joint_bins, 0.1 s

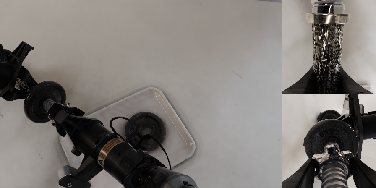R joints 47 120 -62 0 -40 -105, 320 159 110, 55 79 -27, -5 36 93, 46. L joints 6 112 -73 -35 53 -30, 396 262 63, 16 -42 -90, 82 -44 35, 23. Camera 92 -18 647, 48 5 -88, 11 -99 0

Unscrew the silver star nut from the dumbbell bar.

128 128 128 127 128 132 174 128 128 127 129 128 130 0
